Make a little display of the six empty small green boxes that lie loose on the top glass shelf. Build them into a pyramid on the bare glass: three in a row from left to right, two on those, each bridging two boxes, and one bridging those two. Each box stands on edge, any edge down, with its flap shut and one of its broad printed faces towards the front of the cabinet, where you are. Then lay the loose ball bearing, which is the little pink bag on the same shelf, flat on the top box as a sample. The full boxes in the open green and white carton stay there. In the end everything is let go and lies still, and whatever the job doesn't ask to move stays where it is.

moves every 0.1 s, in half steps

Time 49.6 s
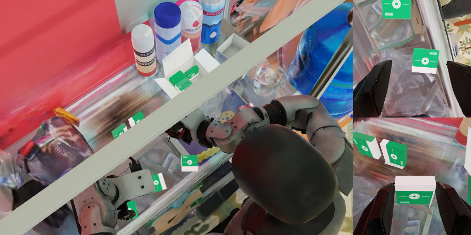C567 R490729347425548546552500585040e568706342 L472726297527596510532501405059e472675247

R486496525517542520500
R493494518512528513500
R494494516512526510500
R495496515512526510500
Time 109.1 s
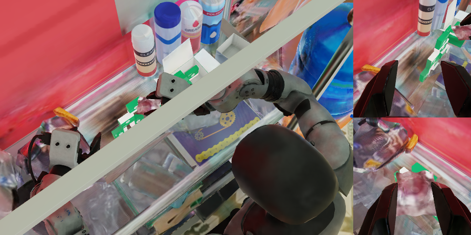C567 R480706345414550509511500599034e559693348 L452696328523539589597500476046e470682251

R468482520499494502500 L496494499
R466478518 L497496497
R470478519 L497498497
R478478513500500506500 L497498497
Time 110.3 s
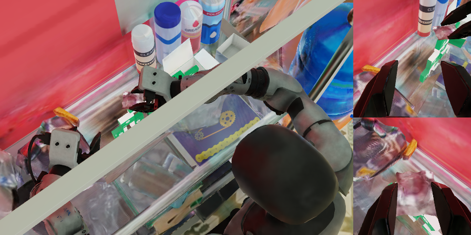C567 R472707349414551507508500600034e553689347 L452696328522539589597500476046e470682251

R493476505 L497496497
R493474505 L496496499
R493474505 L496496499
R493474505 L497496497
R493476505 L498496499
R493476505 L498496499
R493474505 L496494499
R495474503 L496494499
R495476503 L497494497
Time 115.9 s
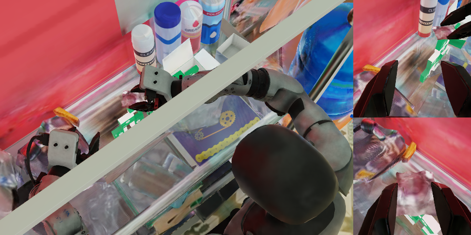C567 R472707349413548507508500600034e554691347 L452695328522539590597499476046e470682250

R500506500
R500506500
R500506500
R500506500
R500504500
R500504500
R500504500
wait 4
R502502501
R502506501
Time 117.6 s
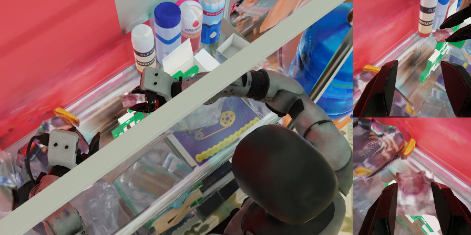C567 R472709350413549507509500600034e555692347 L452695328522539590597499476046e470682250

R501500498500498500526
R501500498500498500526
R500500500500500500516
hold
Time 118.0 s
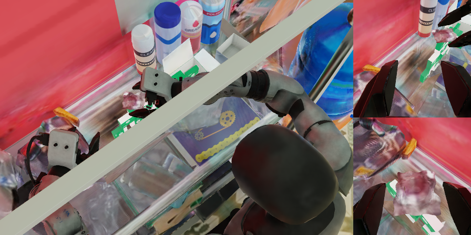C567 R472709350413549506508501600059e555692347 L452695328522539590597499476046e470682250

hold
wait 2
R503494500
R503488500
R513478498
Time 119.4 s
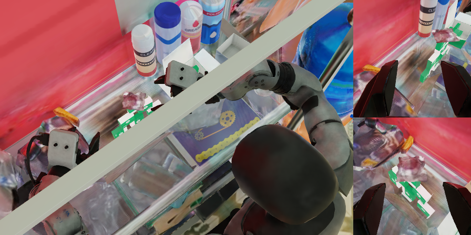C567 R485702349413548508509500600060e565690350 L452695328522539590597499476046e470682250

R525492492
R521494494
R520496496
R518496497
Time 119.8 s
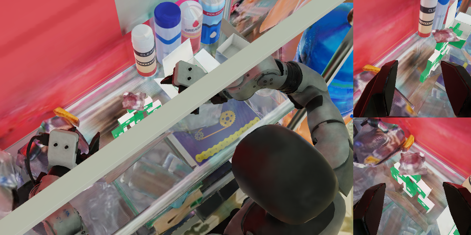C567 R489700348413548508508500600060e568690350 L452695328522539590597499476046e470682250

R518498497
R517498496
R511498496
R506498500
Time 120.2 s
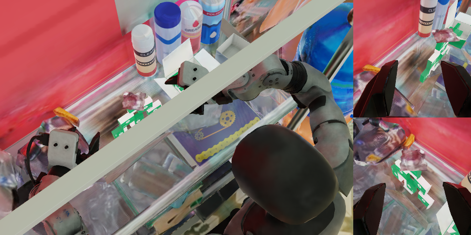C567 R491700348413548507508500600060e569690350 L452695328522539590597499476046e470682250

hold
hold
hold
hold
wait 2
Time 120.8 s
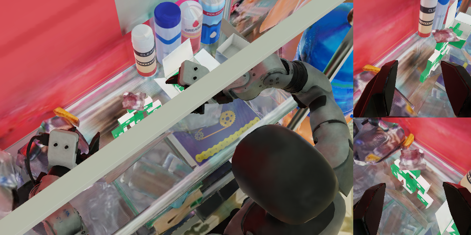C567 R491700348413548508509500600060e570690350 L452695328522539590597499476046e470682250

hold
hold
hold
hold
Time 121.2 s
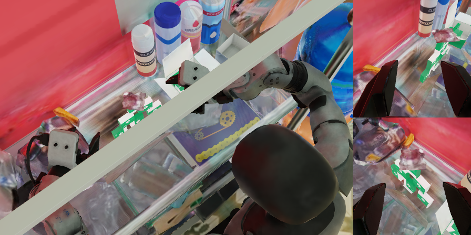C567 R491700348413548507508500600060e570690350 L452695328522539590597499476046e470682250

hold
hold
hold
hold
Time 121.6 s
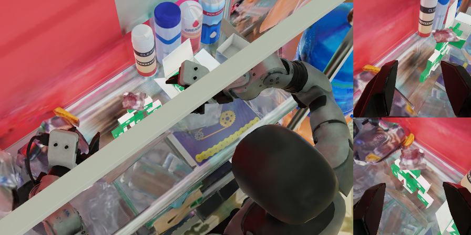C567 R491700348413548507508500600060e570690350 L452695328522539590597499476046e470682250

hold
hold
hold
hold
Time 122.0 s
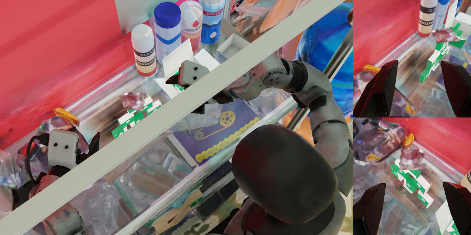C567 R491700348413548507508500600060e570690350 L452695328522539590597499476046e470682250

done
